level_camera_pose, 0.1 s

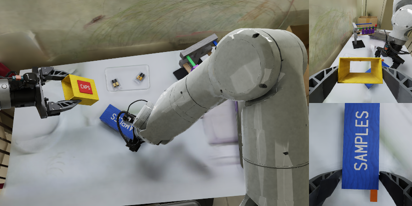R -31 840 194, -21 97 13, 53 0 84, 78. L -218 647 279, 84 47 28, 32 0 -95, 71. Camera 864, 2 94 35, 100 -2 0
R492710298479597513553500584078 L445662320584547528532500405071

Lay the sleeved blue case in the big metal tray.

R492711298480597513554500584037 L445662320584547528532500405030
